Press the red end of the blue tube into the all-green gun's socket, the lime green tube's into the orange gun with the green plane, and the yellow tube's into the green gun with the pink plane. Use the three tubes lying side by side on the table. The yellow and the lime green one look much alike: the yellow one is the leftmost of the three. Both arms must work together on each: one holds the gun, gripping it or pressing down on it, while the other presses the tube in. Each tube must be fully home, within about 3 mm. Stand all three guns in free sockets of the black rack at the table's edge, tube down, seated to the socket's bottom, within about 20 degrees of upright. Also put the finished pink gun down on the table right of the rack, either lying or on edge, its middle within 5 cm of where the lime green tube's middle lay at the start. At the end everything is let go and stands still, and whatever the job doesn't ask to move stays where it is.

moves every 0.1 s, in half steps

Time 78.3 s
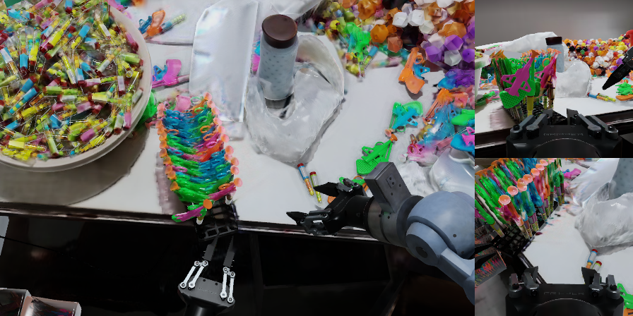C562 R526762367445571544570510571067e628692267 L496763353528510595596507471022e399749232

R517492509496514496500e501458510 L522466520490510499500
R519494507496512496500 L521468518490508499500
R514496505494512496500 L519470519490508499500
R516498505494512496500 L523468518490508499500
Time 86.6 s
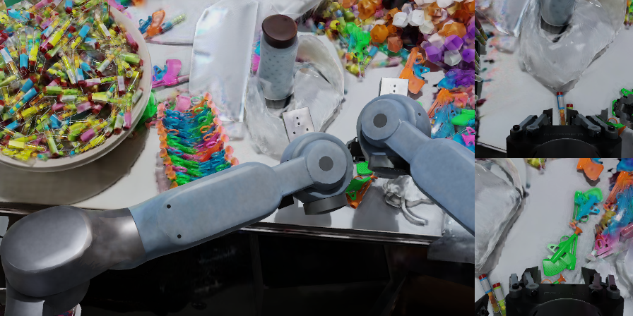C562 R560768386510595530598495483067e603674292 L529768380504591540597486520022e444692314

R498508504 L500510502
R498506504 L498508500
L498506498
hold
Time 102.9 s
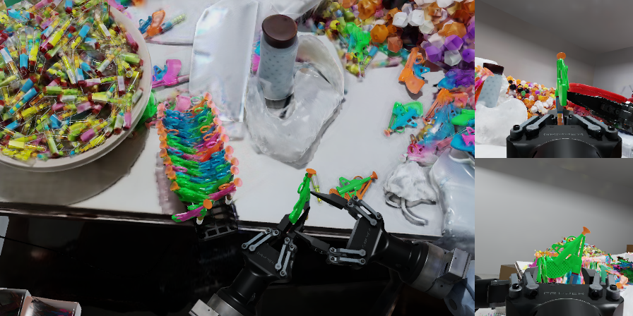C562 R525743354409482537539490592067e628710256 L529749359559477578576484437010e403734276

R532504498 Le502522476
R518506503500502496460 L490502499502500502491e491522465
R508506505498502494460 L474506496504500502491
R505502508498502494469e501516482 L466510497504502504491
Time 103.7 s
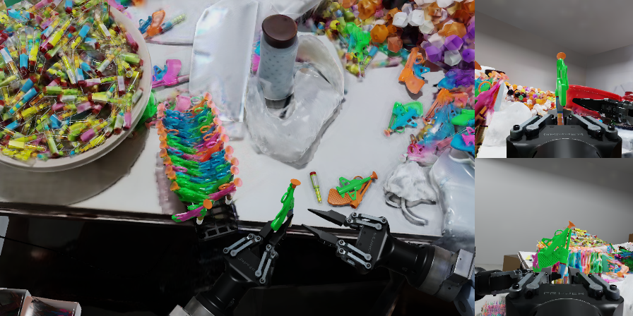C562 R526746353408490537538491592025e629713251 L521750357562473574574490434010e398736266

R505502508e499508492 L472508500
R501504508498502494500e499512490 L476506496502502504491
R497506508495500492500 L471506494504504504491e484504467
R494502506497500492500 L467510494504502504491e485510461
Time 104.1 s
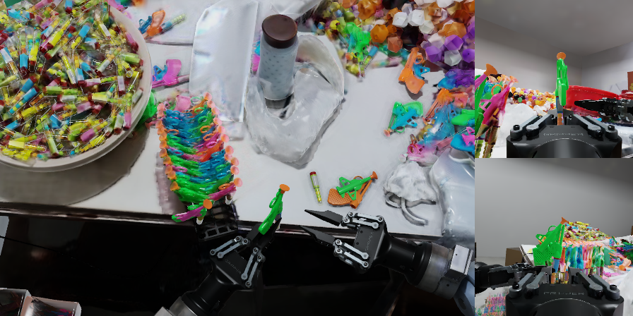C562 R525748353407495536536492593025e629714250 L516751355565473571573494432010e394735262

R497504508497500492500 L464512497504500504491
R495506508497500492500 L466510497506502504491
R495506508497500492500 L468510498506502504491
R495504508497500492500 L470510496504502504491e490506467
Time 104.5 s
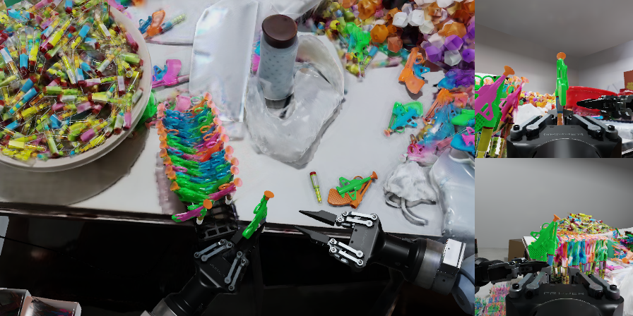C562 R523750353406502535535492593025e629713251 L511752354567471569571498430010e391735258

R497502508498502494500 L476508496e493512462
R497502508498502494500 L470510498502498502491
R494506506497500492500 L470510496504502504491
R495504508497500490500 L468510496506502506491
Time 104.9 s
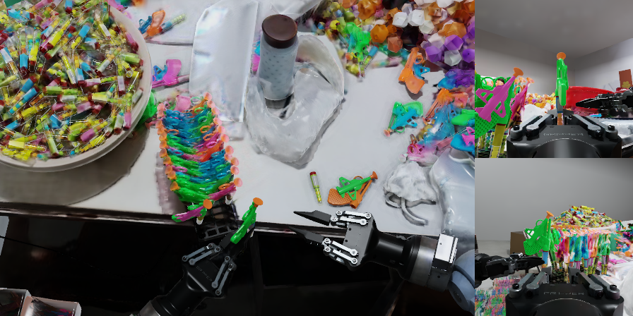C562 R521751353406507535534493594025e629712252 L507753352568470567570501429010e390735254

R495504508497500490500 L468510496506502504491e492506469
R495504508497500492500e496504504 L469510494504502504491e495510462
R495506508497500492500e496506504 L464510499504500504491
R493504509497500492500 L467508494504502504491
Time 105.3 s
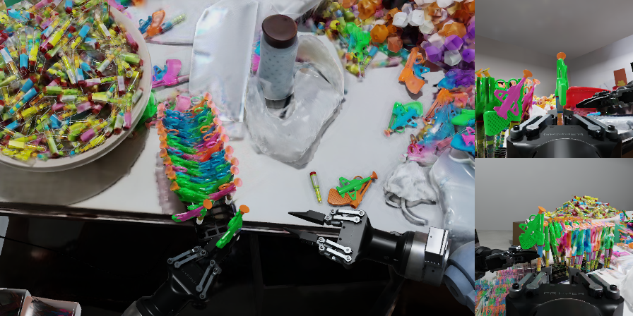C562 R519754354407516533532494594025e629712253 L500754351570469564569506427010e388736248

R495502508 L474508498e498506474
R495500508500500494500 L474508500504500502491e505518462
R492508507495498490500 L470508500506502502491
R489506511495498490500 L464512501504500504491
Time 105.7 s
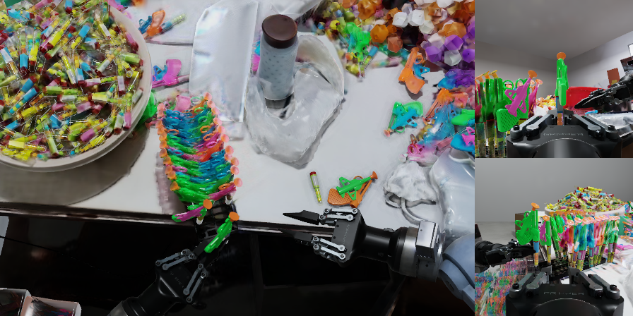C562 R517755354407522531531495595025e628711255 L495756350573468561567510426010e389738242

R489506511497500490500 L462510503504500504491
R491508509497500490500 L470508498e517524459
R491504509497500490500 L468508502504500502491
R495502508500500494500 L476506504
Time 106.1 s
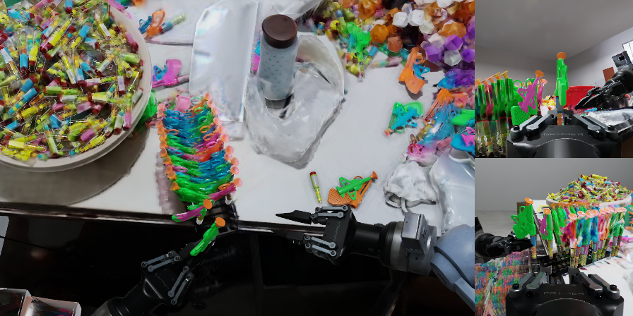C562 R514757355409529529529496596025e627710257 L490757349574468559565514425010e392742235

R493502509498500494500 L483506513
R491510509495500490500 L489506515e527526482
R489506511497498488500 L489506517e533532480
R491506509497498490500 L485506517
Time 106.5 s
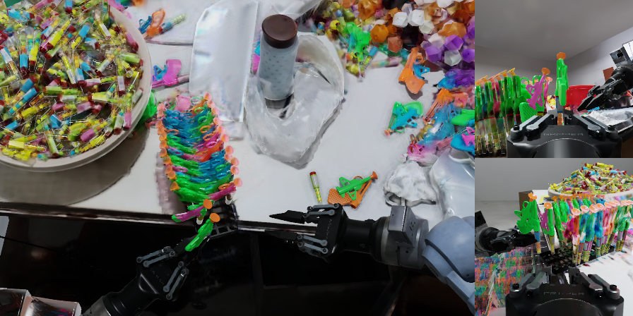C562 R512760355411537527528497596025e626709260 L488758351574468559565514425010e396746233

R493504509497500492500 L489508515
R495506508497500492500 L493506513e525520490
R495502508498500494500 L495502510e533526484
R495502510498500494500 L491502509
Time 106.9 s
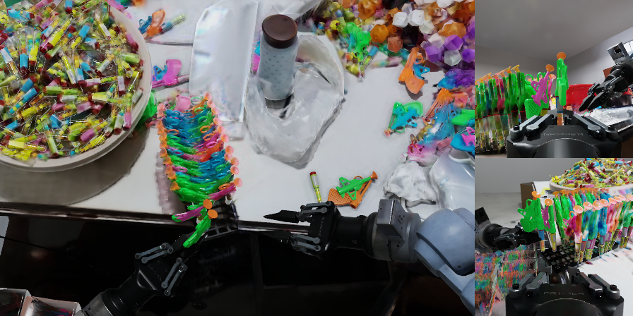C562 R510761355412541525527499596025e625708263 L488759353574468558565514425010e399749231

R497504508500500494500 L492502505
R497502510500500494500 Le525518484
R499504510498500494500 Le533522480
R497502510500500494500 L496500504
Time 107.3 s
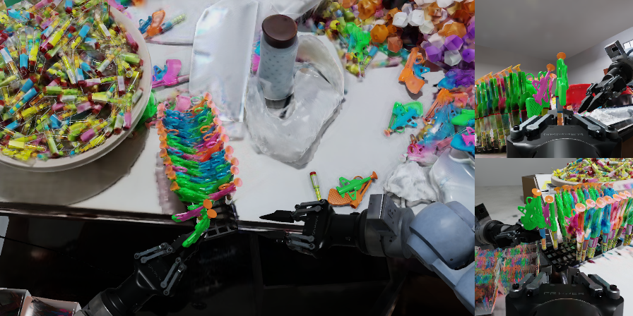C562 R508762355414546523525499597025e624708265 L487759353574468559565514425010e404752229

R499504510500502494500 L496500502
R497504510498502496500
R495502508498500496500 Le531520484
R497504508498500494500 Le539524481
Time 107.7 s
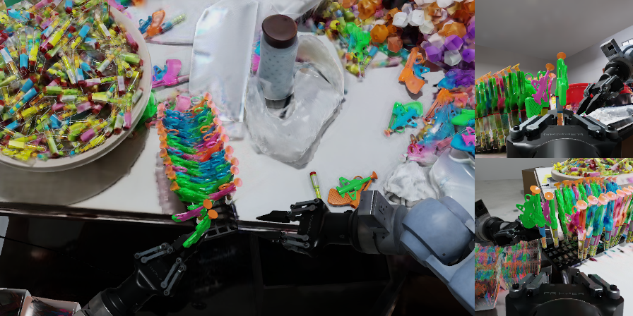C562 R507764355416550521525501597025e623707267 L488759353575468558565514425010e406754227

R499502510500500494500 L494500504
R497502510500500494500 L494500504
R501502510
R503498510e496508500 Le516508495
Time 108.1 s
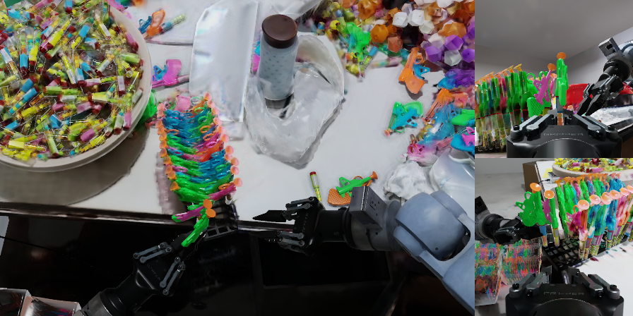C562 R506764356418553520524501597025e621707269 L487759353574468559565514426010e409755226

R507500510e498508498 Le516508495
R503498508
R503500508
R503500508
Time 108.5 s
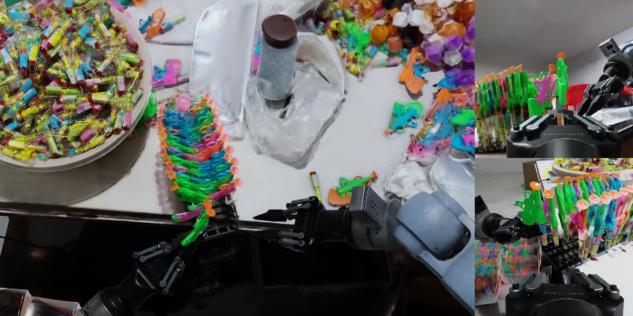C562 R506764356418553520524501597025e621708269 L487759354574468559565514426010e410756225

R505500508
R505500508
R505498508
R504498506
R502498504
R502498504
R502500504
R502500504
R502498504
R502498504
R502498504
R502498504
R502498504
R502500504
hold
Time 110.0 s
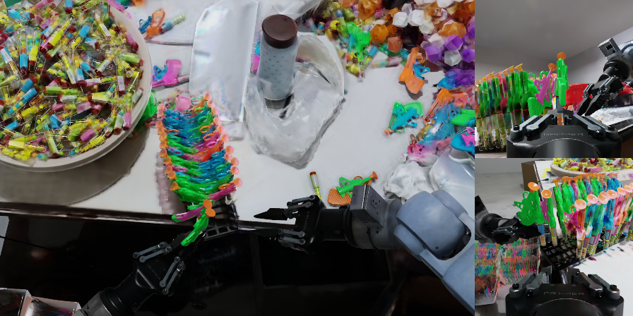C562 R506764357418553521525501597025e621708269 L487759354574468559565514426010e410756225

hold
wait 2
L498502502
L496504504
L494502506
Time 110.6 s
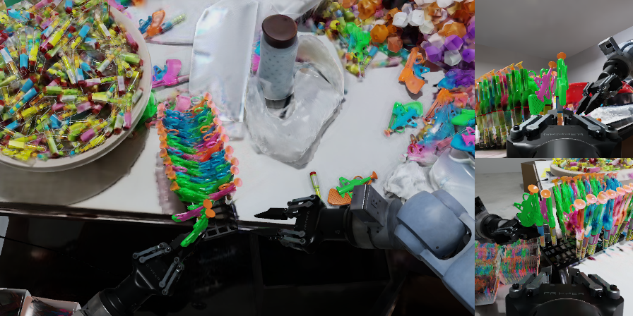C562 R506764357418553521525500597025e621708269 L487760354574468559565514426010e410756225

L496500506e528514496
L498504504e538518493
L494508502
L494508502
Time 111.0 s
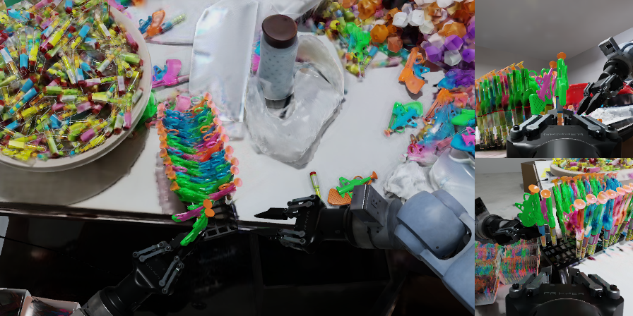C562 R506764357418553521525500597025e621708269 L486760354574467559565514426010e415758225

L496508502
L498508502e512506497
L498508502e512506497
L498506500
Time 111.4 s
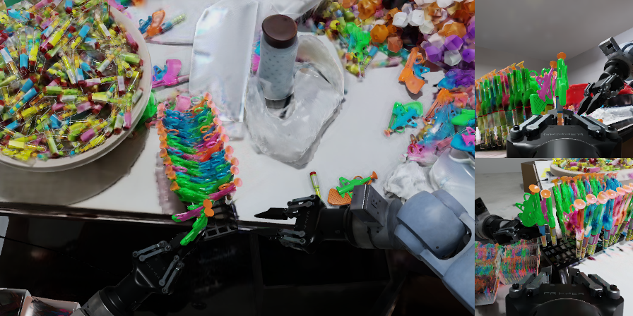C562 R506764357418553521525500597025e621708269 L486760355574467559565514426010e417759224

L498508500
L498508500
L498508500
L498508500
L498508500
L498506500
L498506500
L498506500
L498506500
L498506500
L498504500
L500504500
L502504498e525510492
L504504498e531512492
L504504498
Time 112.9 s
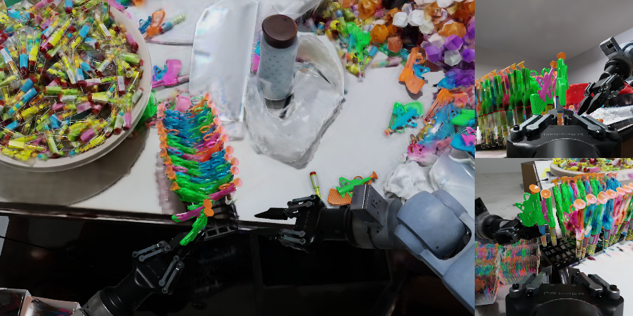C562 R506764357418553521525500597025e621708269 L486760355574467559566514426010e421760223

L506506498
L506506496
L508506495
L510506495e520506495
L510506495e522508494
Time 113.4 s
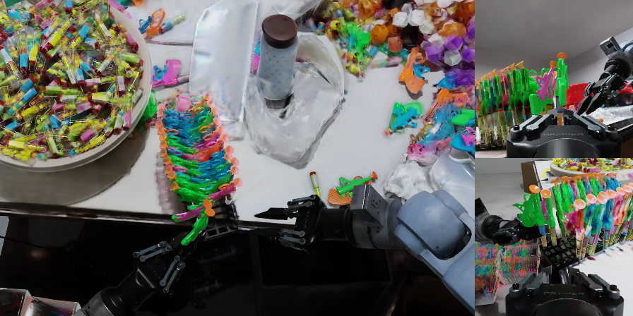C562 R506764357418553521525500597025e621708269 L487760354573467559566514426010e422761223

L510506493
L506506496
L504508498
L502500498
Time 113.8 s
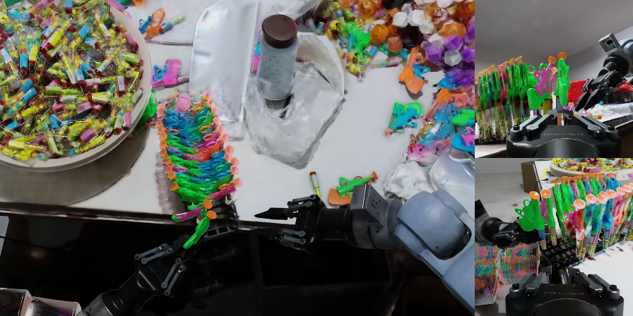C562 R506764357418553521525500597025e621708269 L487762354574468560566514426010e424761222

L502502498
L502502500
L502504500
L502504500
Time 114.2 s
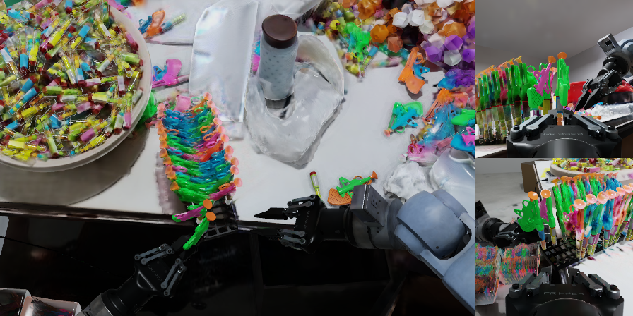C562 R506764357418553521525500597025e621708269 L487763354574467559566514426010e424761223

L502504500
L502504500
L502504500
L502504500
L502504500
L502504500
L502504500
L502504500
L502504500
L502504500
L502504500
L502504500
R512496501496506498540 L502502500500500500514
R524494502494512494540 L502502500500500500514
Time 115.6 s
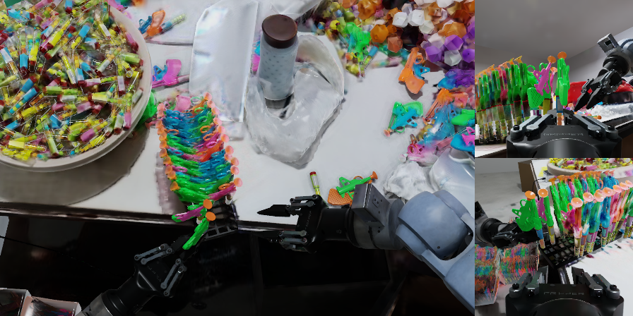C562 R508764357419554523528502596046e622707268 L487763354574468559566514426015e424761223

R522492500496510494536 L502502500500500500511
R516490497496510496517 L495492492
R522492498496512496506 L487494485
R520492499496510496500 L483494485
